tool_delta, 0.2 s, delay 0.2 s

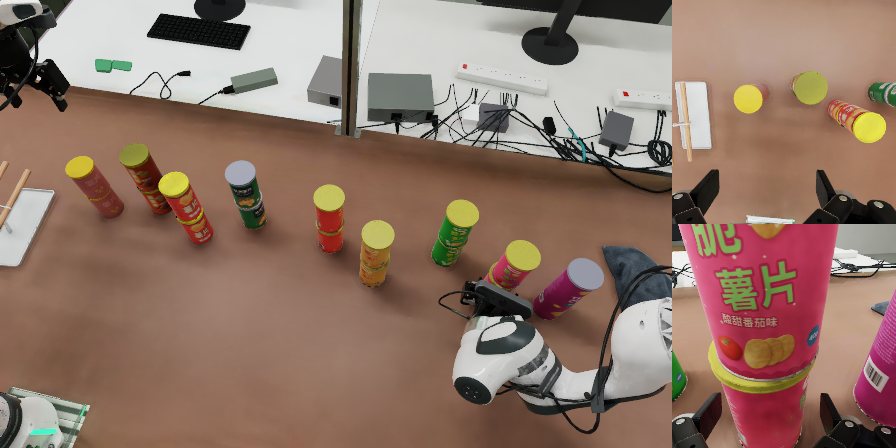R 396 1036 420, 43 47 78, 88 0 -48, 88. L -567 639 630, -1 100 -7, 99 0 -11, 88. Camera 1083, 0 86 50, 100 0 0

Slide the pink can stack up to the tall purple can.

R498496505501500499500
